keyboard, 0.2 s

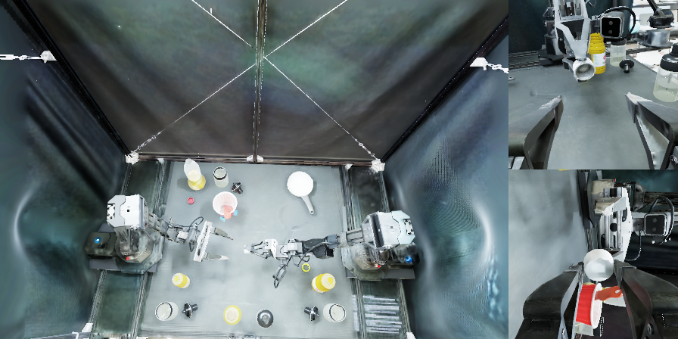R -1 1102 208, -97 26 2, -26 -96 6, 29. L -75 1114 212, 97 0 -24, -24 1 -97, 66. Camera 1250, 2 90 44, 100 -2 0

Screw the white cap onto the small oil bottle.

R> a2 r8 s6 k2 l8 x29 L> a18 f5 s5 e8 z2
